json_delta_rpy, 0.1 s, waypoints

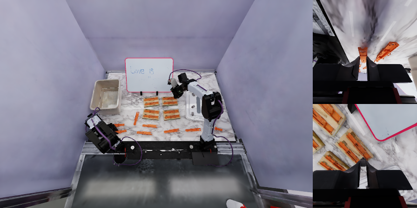R 412 -127 71, 26 43 -86, 81 -58 -4, 19. L 117 351 22, -1 -19 -98, 98 17 -4, 22. Camera -169 40 957, 49 0 -87, -1 -100 0

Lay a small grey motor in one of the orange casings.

{"right": {"position": {"x": 0.9, "y": 90.0, "z": 10.0}, "rotation": {"roll": 3.5, "pitch": -2.7, "yaw": 22.9}, "grip": 0.00}, "left": {"position": {"x": 7.1, "y": 3.5, "z": -4.6}, "rotation": {"roll": 0.7, "pitch": -1.4, "yaw": 0.4}, "grip": 0.00}}
